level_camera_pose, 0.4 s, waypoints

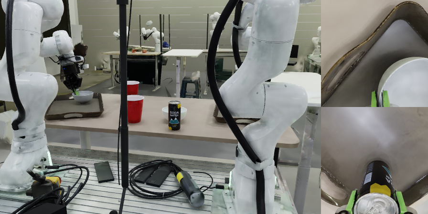R 438 328 1265, 0 100 -1, 85 0 53, 53. L -477 379 1577, 21 97 -12, 86 -24 -45, 6. Camera 429, 0 28 96, 100 0 0
R610582566500600499585500553053 L381595644521597488586476455006

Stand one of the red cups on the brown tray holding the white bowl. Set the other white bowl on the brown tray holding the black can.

R609573566500600500585500553080 L380587645521597489586476455032
